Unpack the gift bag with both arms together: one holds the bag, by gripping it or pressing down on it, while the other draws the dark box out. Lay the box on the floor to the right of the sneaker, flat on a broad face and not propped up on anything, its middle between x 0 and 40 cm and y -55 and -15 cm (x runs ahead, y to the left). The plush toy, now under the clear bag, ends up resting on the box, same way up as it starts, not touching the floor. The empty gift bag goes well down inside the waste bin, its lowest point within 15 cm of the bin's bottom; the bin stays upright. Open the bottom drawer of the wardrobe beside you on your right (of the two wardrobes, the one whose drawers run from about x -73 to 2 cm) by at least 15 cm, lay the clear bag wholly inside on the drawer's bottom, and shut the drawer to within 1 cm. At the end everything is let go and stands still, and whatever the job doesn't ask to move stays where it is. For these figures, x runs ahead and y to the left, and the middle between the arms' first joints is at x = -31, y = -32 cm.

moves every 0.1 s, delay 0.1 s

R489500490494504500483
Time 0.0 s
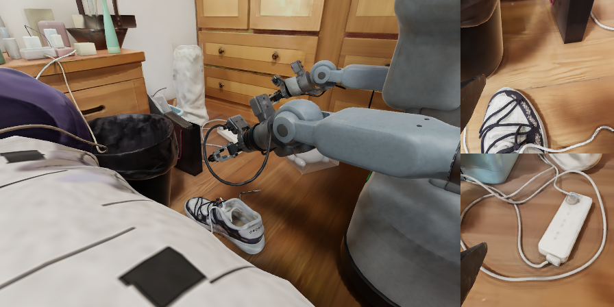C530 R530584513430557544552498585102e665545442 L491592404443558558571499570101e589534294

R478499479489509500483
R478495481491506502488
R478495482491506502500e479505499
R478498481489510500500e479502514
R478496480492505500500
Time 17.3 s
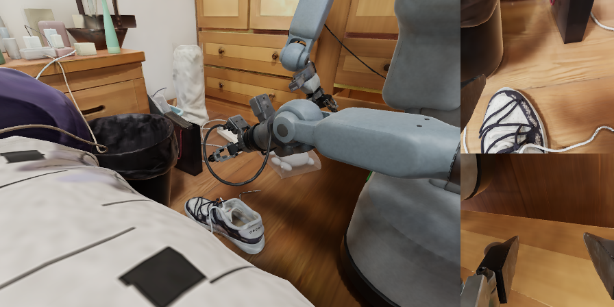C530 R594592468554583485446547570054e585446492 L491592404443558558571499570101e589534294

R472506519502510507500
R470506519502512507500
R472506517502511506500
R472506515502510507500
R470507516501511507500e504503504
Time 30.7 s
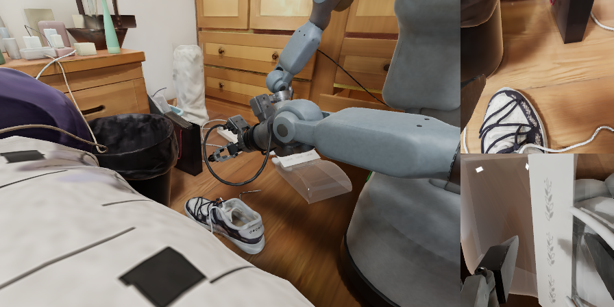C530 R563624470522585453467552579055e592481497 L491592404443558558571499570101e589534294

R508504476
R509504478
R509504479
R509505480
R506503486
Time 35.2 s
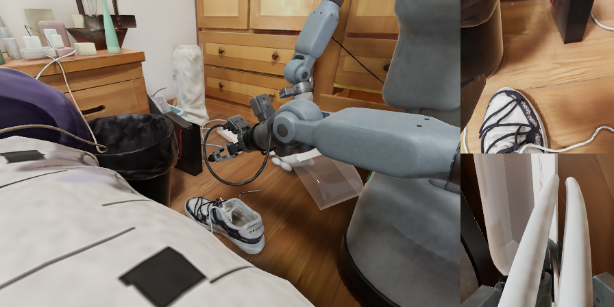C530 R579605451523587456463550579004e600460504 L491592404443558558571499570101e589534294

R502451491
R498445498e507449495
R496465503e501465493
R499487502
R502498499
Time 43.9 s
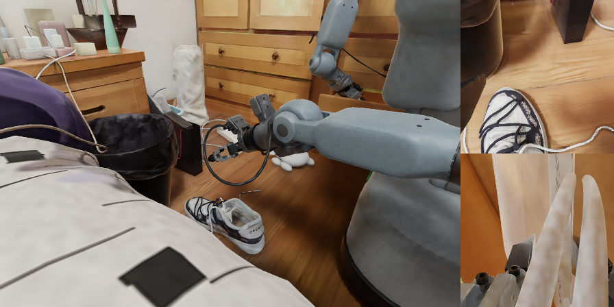C530 R650589507574567509434575493040e610452507 L491592404443558558571499570101e589534294

R489505498500500504516
R484494497499499502508
R476484498
R473477497
R474465497
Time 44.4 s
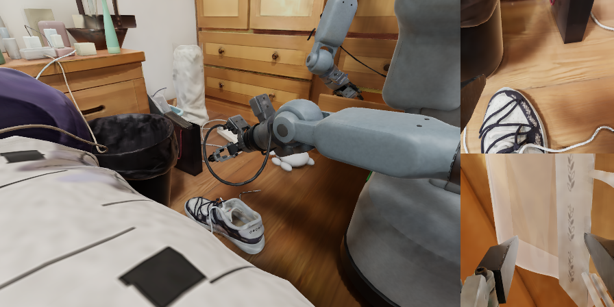C530 R642586506572569509431572493056e610447506 L491592404443558558571499570101e589534294

R476455497
R469457493500498501460
R461464488500496501460
R461474486500495501460
R465480487500496501474
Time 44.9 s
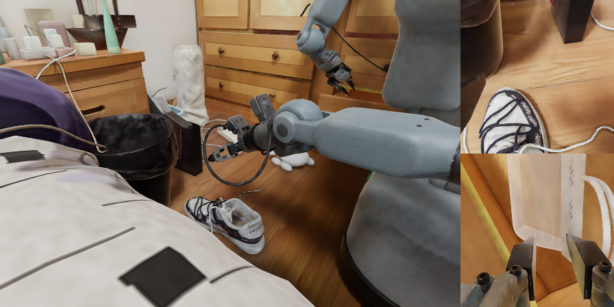C530 R625566500571569512432572490007e606434501 L491592404443558558571499570101e589534294

R468483488500496501487e476483481
R479489494500497501500e478485482
R480488495501497500500
R477485491500497500500
R468484489500496501500
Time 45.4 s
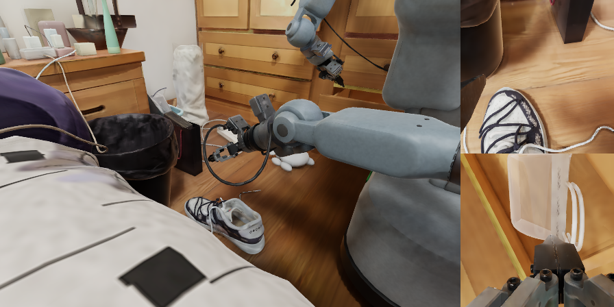C530 R615560496571569515432572487000e598428495 L491592404443558558571499570101e589534294

R478489493
R482491495500498501500
R484491495e489491488
R482491495500498501500e489491487
R486492498
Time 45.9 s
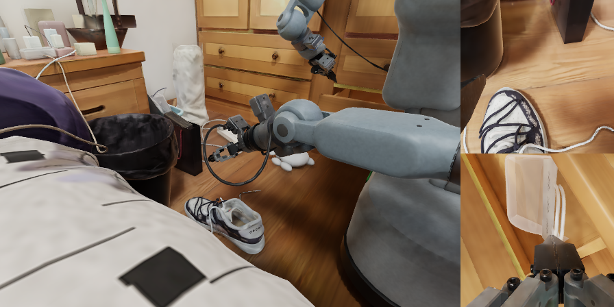C530 R606555492570570517432572485000e594425490 L491592404443558558571499570101e589534294

R490494497500498500500
R491496498
R492496498
R492496498
R492496498
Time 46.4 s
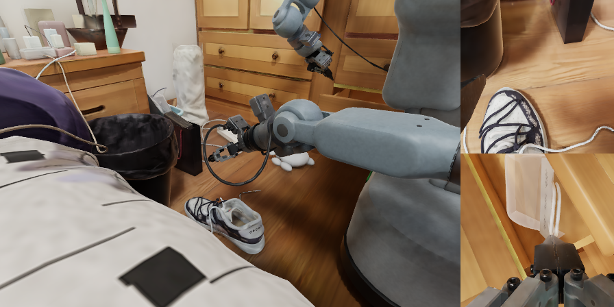C530 R602553491570569518433572484000e591424488 L491592404443558558571499570101e589534294

R492496498500498501500
R494497499
R497498500
hold
hold
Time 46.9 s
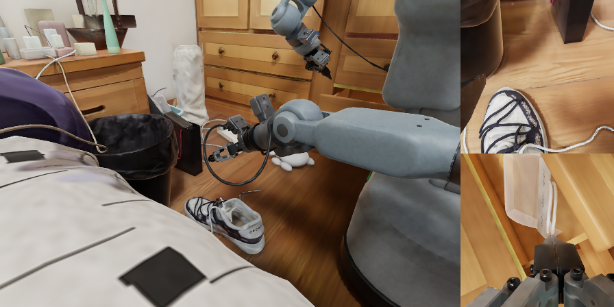C530 R600552490569570519432571483000e589425486 L491592404443558558571499570101e589534294

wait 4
R492510491
R484520483
R483523480
R492528489
R500535496e492533509
R505538498e495538512
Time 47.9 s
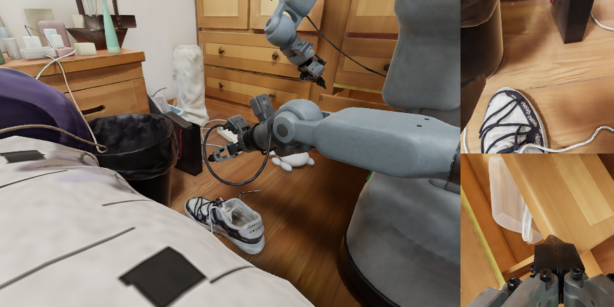C530 R595564485568570520432571483000e583433485 L491592404443558558571499570101e589534294

R504526496
R505525501
R508530507
R509522505
R512510511e510513513
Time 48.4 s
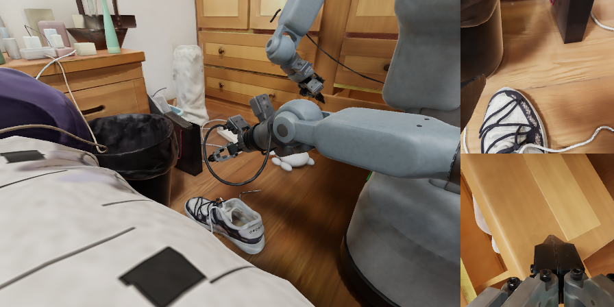C530 R598577486569570519432572482000e583444490 L491592404443558558571499570101e589534294

R515505519e517507516
R522504523
R526501528
R527499530
R527498530502501498500
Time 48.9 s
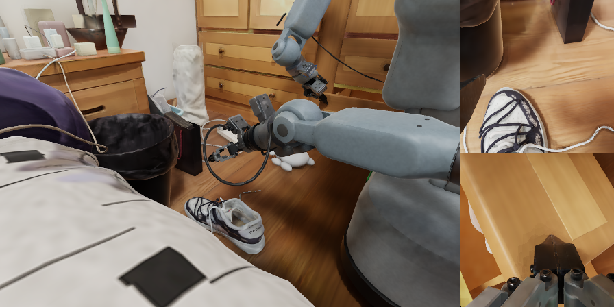C530 R606578497568571519432571482000e589445495 L491592404443558558571499570101e589534294

R525499528
R522499526
R524499529
R525499529
R524499528
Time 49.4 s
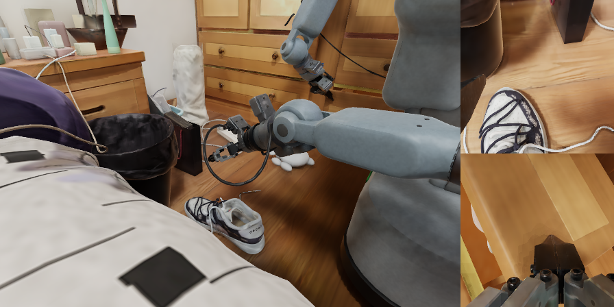C530 R616579510568570519432571482000e596444499 L491592404443558558571499570101e589534294

R516498519
R513498514e502497500
R510500513e501497500
R511499514
R511499515
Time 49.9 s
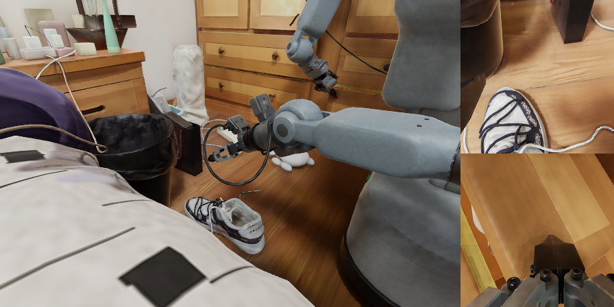C530 R622579517569570519432571482000e600443501 L491592404443558558571499570101e589534294

R510498513
R508498511
R506499509
R506499509
R507499509
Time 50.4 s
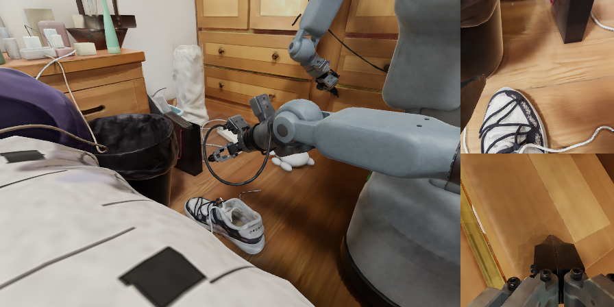C530 R625578520569570519432571482000e602443502 L491592404443558558571499570101e589534294

R506499509
R505499506
R503499504
R502499503
R502499503
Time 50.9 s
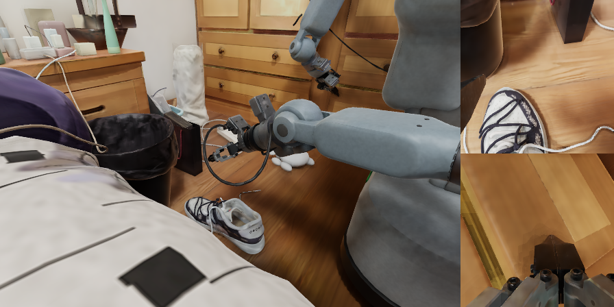C530 R626578522569570519432571483000e602443502 L491592404443558558571499570101e589534294

R502499503
R502499503
R502499503
R502499502
R501500502
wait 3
